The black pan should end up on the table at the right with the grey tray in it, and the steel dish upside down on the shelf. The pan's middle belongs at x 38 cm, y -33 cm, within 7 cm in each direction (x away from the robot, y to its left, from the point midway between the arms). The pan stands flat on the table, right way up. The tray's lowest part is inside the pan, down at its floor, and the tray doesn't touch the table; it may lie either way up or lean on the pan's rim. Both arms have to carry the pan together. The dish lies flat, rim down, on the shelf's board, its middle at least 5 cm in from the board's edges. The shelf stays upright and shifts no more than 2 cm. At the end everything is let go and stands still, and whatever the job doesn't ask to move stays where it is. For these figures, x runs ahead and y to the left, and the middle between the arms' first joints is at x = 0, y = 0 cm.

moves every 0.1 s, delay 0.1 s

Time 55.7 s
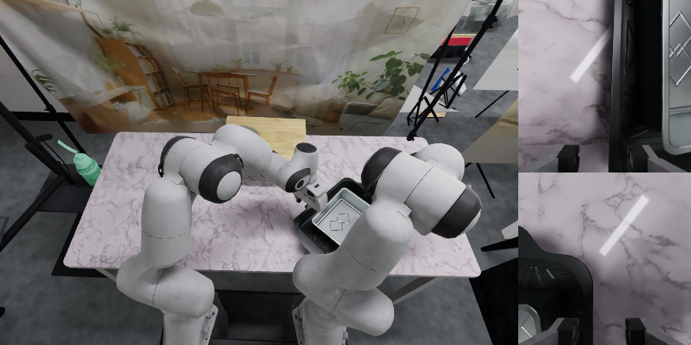C556 R629760372474596502564519426034e573627323 L540761390506598479564480426034e462638346

R483448501500497503500 L495445473
R482462501499497503500 L497458474
R481473501499496503500 L499468476
R480484501499496503500 L502478479
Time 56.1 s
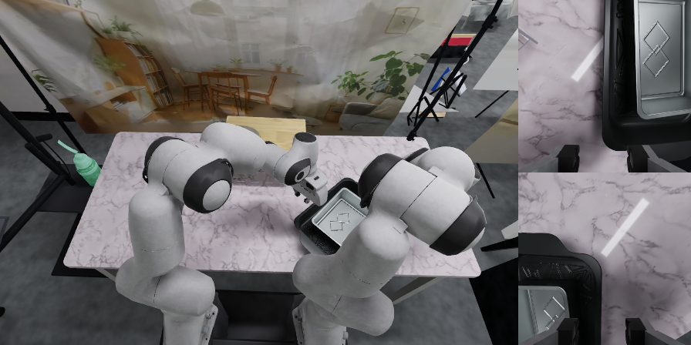C556 R630745372474596503564520426034e568623315 L537747388505598480564481426034e458630338

R480491501499496503500 L505485481498498499500
R479494501498496503500 L506489482497498499500
R479495501498496503500 L508490482497498499500
R479495501498497503500 L508490482497498499500
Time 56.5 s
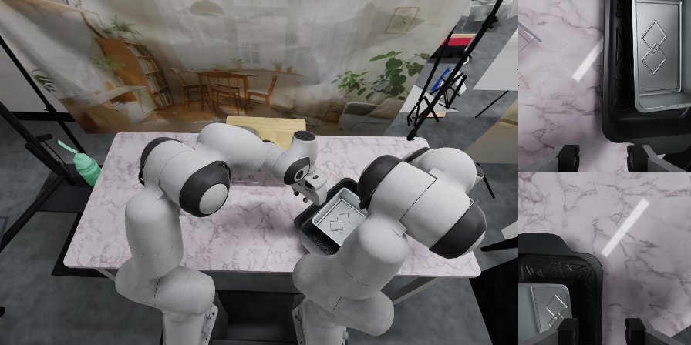C556 R630744372474596503564520426034e568622313 L536745387505598480564482426034e457629335

R479495502499497503500 L508490483497498499500
R482495502499497503500 L507490485
R486495501 L503492490
R491496499 L500494495
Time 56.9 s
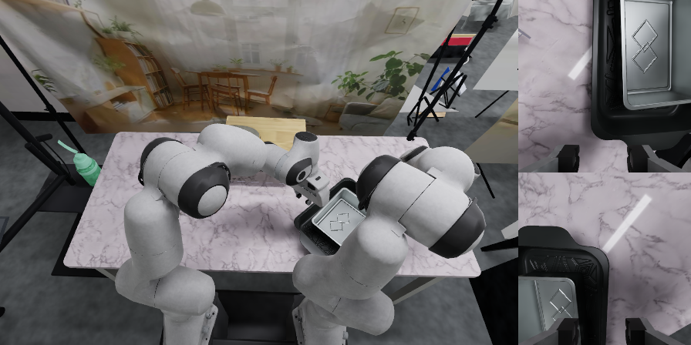C556 R627743373471596501565520427034e567622313 L538744383506597477564479427034e457628334

R496499497 L498498499
R498501496
R499502496 L500502501
R501502498 L501502501
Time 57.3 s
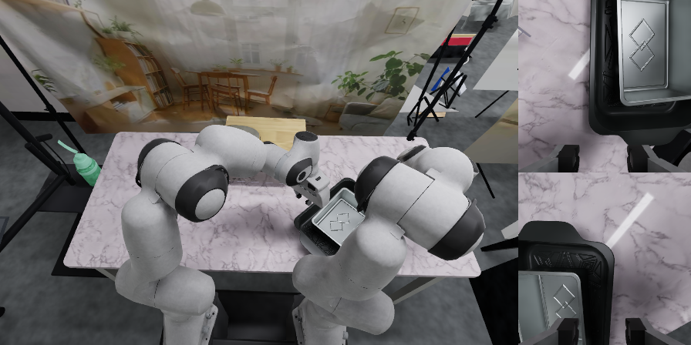C556 R625742373470596501566521428034e566621312 L537742383506597478565479427034e456627332

L502502501
R502501501 L503502501
R502500501 L503502501
R502500501 L503502501
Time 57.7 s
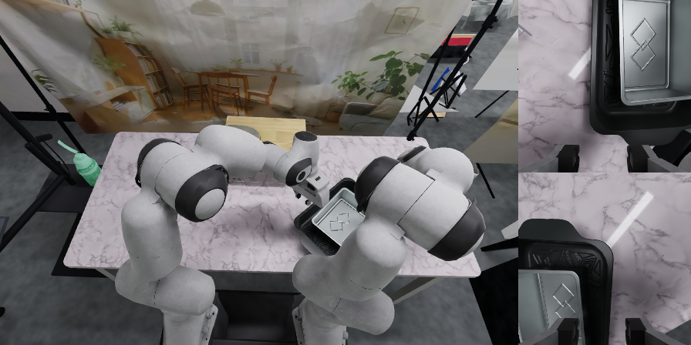C556 R625742372470595501566521427034e566621312 L537742383506597478565479427034e456627332

R502500501 L503502501
L503502501
L503502501
L503502501
